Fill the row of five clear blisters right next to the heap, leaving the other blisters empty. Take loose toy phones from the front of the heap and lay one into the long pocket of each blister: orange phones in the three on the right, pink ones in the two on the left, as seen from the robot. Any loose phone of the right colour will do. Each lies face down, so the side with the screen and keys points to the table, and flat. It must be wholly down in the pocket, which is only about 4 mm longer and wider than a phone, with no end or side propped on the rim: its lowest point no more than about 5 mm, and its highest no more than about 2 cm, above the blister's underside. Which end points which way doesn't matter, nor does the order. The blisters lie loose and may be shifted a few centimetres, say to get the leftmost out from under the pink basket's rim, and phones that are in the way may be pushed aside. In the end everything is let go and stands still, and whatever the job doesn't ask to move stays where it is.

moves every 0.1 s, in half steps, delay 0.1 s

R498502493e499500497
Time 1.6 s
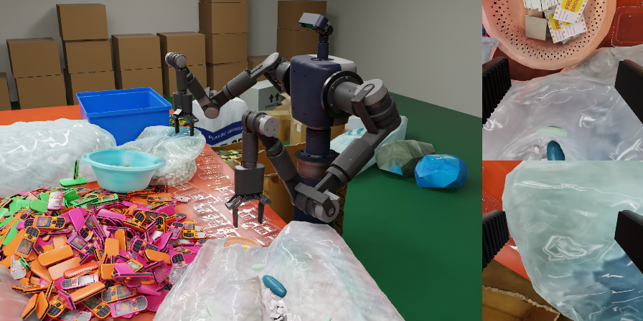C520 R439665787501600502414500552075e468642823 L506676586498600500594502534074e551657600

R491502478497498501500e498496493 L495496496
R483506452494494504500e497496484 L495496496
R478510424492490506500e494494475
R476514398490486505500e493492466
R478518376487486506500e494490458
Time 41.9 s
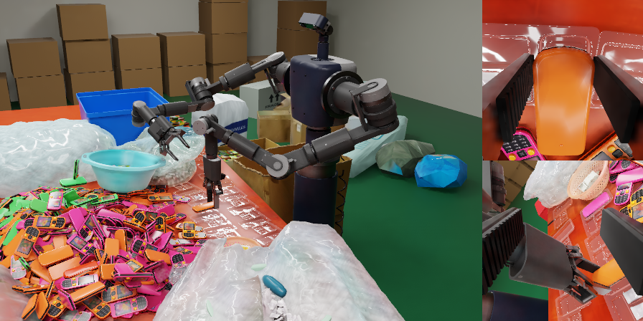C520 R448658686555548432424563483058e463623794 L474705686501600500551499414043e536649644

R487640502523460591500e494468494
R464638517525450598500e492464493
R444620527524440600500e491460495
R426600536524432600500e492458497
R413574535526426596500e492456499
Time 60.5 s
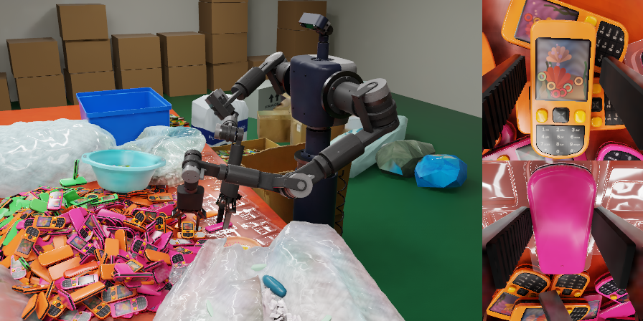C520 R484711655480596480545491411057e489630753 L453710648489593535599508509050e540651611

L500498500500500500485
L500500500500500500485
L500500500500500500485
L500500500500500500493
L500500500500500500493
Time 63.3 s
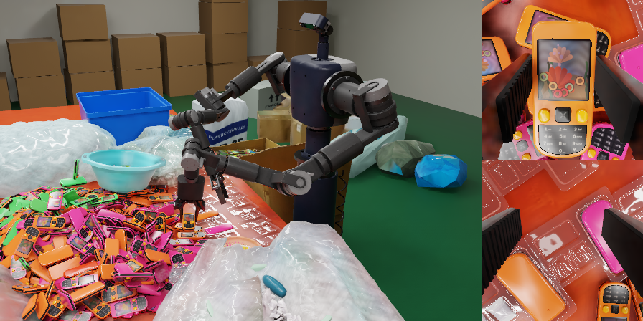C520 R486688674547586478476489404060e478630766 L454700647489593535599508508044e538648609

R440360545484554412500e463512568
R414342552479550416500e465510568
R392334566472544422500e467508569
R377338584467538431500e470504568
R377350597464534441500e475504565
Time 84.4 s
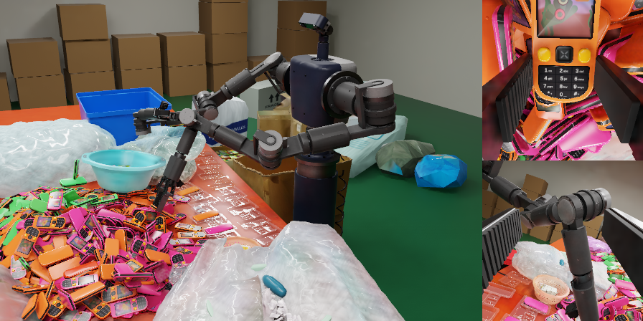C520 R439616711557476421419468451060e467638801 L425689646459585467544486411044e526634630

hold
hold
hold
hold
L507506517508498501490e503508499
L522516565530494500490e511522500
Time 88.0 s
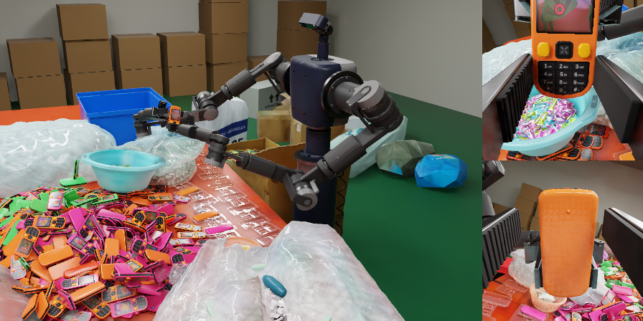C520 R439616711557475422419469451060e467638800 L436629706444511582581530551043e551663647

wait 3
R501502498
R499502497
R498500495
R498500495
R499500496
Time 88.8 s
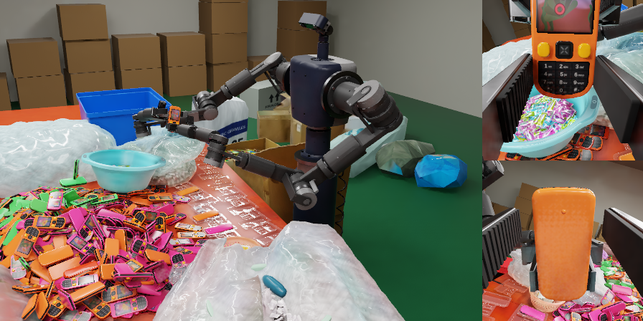C520 R438616711557475422419469451060e467637800 L436629706444511582581530551043e551663647

R499500496
hold
hold
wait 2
R500500500501500498493
R500500500501502498493
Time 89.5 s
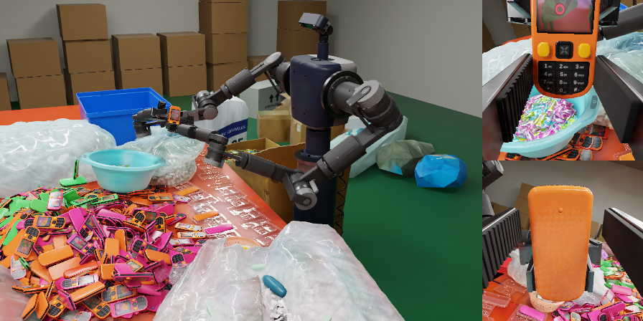C520 R438616710557475422419469451060e466636799 L436629706444511582581530551043e551663647

R500502500500500500485
R502502501500500500485
R499496497500500500485
R500502500500500500485
R500498500501500498493
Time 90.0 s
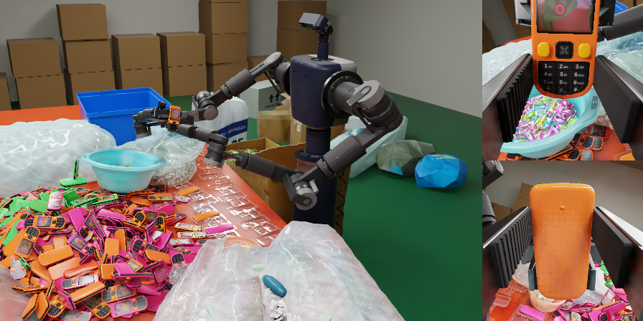C520 R438616710557475422418469451044e467637799 L436629706444511582581531551043e551663647

R500500500500500500493
R500502500500500500493
hold
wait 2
L500500500500500500517
L500500500500500500517
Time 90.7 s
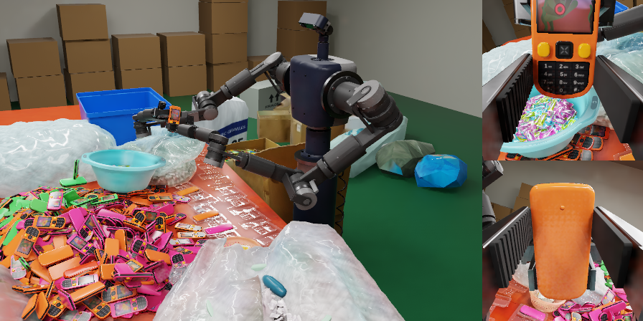C520 R438616710557475422418469451044e467637799 L436629706444511582581531551045e551663647

L500500500500500500514
hold
hold
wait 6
L509492486e502500501
L529480453e504502501
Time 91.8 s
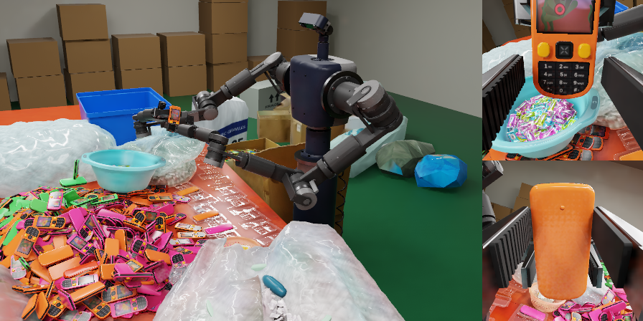C520 R438616710557475421418469451044e467637799 L437629706445512583581531550057e551663648

L555468411501502503500e506504500
L571472381e509504499
L576486374502496501500e511506500
L568500390501494498500e511508500
L545506427e507504498
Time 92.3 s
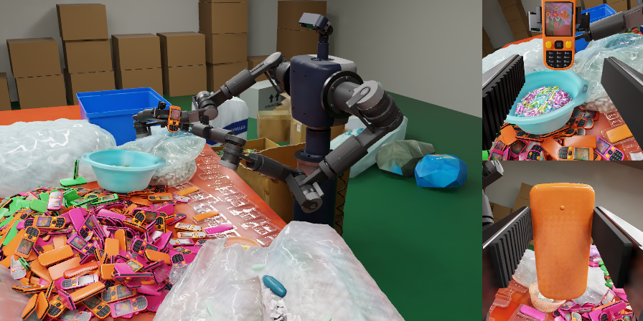C520 R438616710557475421418469451044e467637799 L455624681445511583581532549057e552664648

L516502467e503502499
L503502492
hold
hold
hold
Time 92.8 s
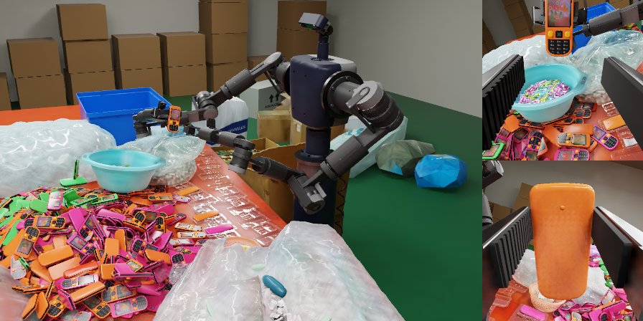C520 R438616710557475421418469451044e467637799 L457624677445511583581531550057e553664648

R509506493503498503490e500500500
R535530474514494515490e500498500
R567562454525486530490e499496497
R596594445535478544490e498488495
R612626446541472557490e496484494
R614654464543466570490e494482494
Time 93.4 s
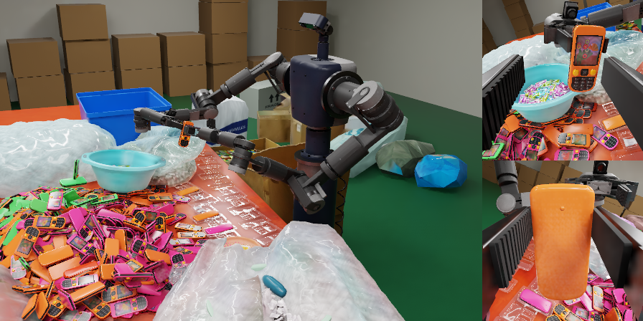C520 R457637699569515429438462431044e466635799 L457624677445511583581531550057e553664648

R605674490544460579490e494478494
R583682518543454583490e491476495
R555678543540450586490e491474495
R524662559533448586490e492474499
R498638565527444581490e491476501
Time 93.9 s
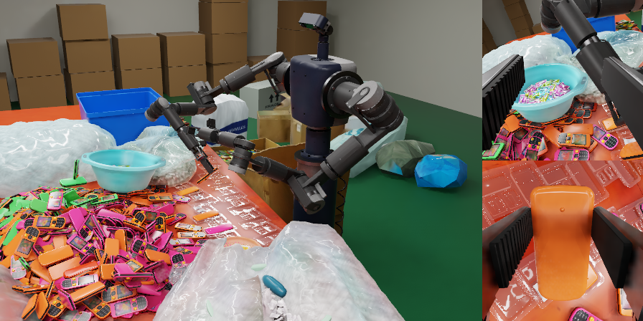C520 R475684705549584475504470405044e465630798 L457624677445511583581531550057e553664648

R482608564523446574490e492476499
R474578555518450564490e492478499
R472554543513456549490e494480500
R477534530509466535490e496484501
R486518516505480521490e496490499
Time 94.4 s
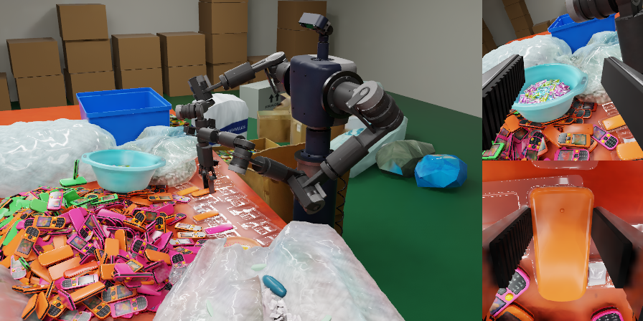C520 R468704718503600500552499415044e463625799 L457624677445511583581531550057e553664648

R496504505502492507490e499496497
hold
hold
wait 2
R501516498e506512496
R505546493503500499490e516534491
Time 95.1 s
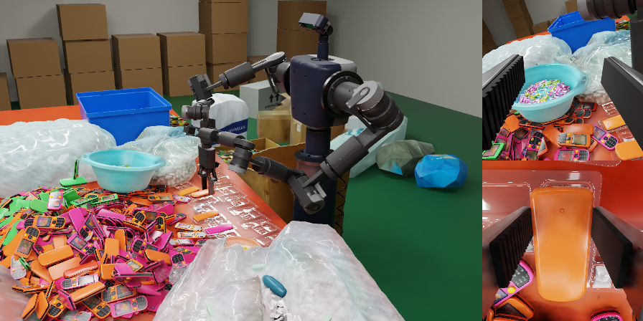C520 R467705719499600501556501417044e463626798 L457624677445511583581531550057e553664648

R508554494e519540488
R510530497e510522495
R504508499
hold
hold
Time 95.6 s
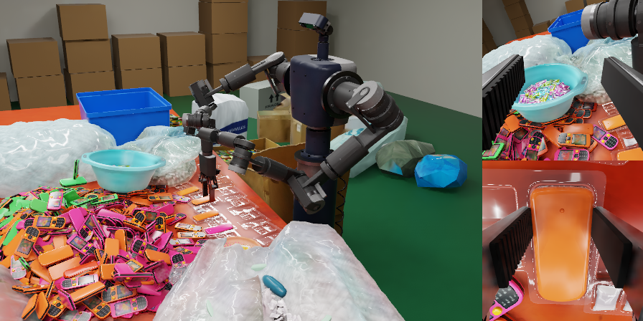C520 R468712718500600502555502417044e465630797 L457624677445511583581531550057e553664648

hold
R500500500500498500519
R500500500500498500519
R500500500500500500515
hold
hold
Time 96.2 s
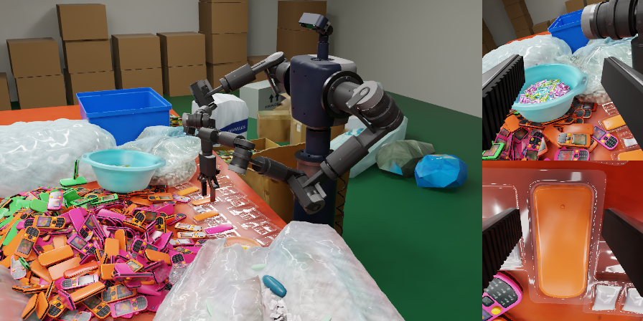C520 R468712718500600502556501417060e465630797 L457624677445511583581531550057e553664648

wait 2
R500488500
R500478500
R499474497
R499474497
R498472499
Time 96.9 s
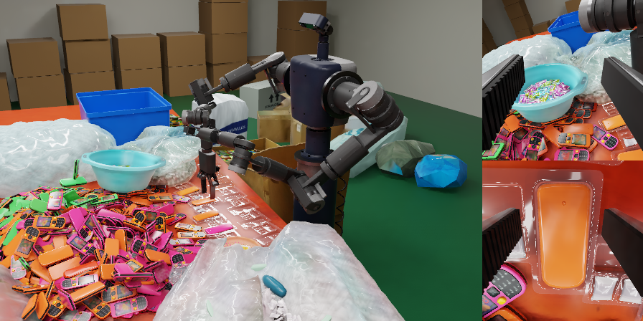C520 R468708718500600502556502417060e464628797 L457624677445511583581531550057e553664648

R498472499
R498472499
R498474499
R498484499
R498494499
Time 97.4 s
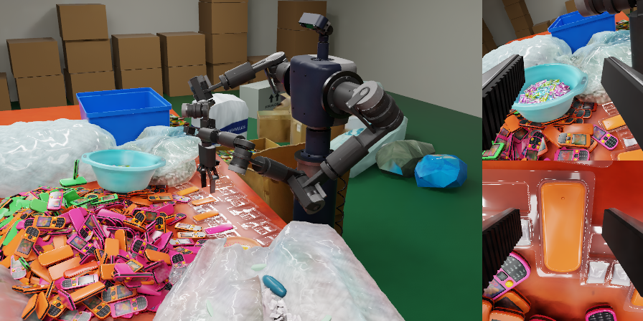C520 R468702718500600502556502417060e463624796 L457624677445511583581531550057e553664648

hold
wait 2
R492464510e490474509
R480380533e471416528
R473318554e461372544
R473344546e473388541
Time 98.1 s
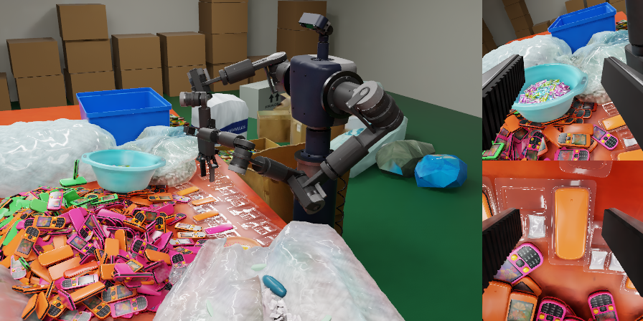C520 R467681724502600503556501417060e460615799 L457624677445511583581531550057e553664648

R482426521e488444521
R492482506
hold
hold
hold
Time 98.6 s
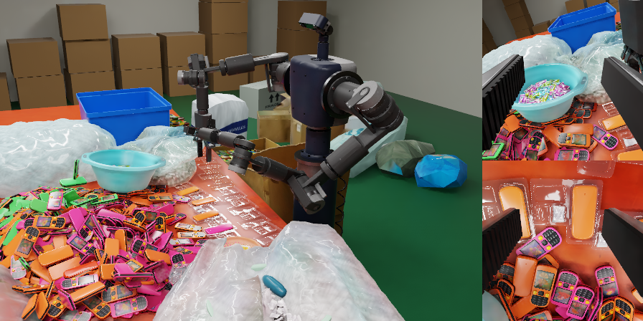C520 R464671727500600502556502417060e457604803 L457624677445511583581531550057e553664648

hold
hold
hold
hold
hold
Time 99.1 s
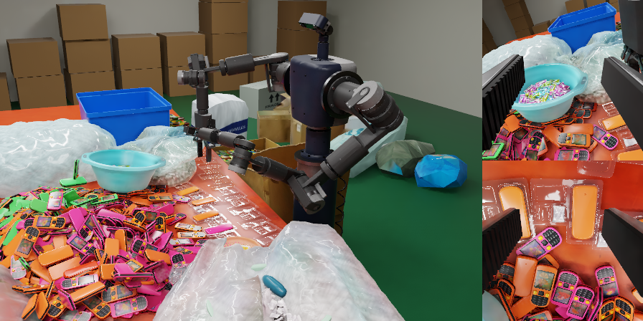C520 R464671727500600502556502417060e457604803 L457624677445511583581531550057e553664648

hold
hold
hold
hold
hold
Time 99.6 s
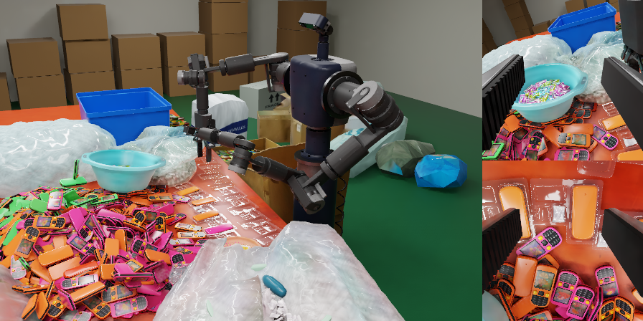C520 R464671727500600502556502417060e457604803 L457624677445511583581531550057e553664648

done
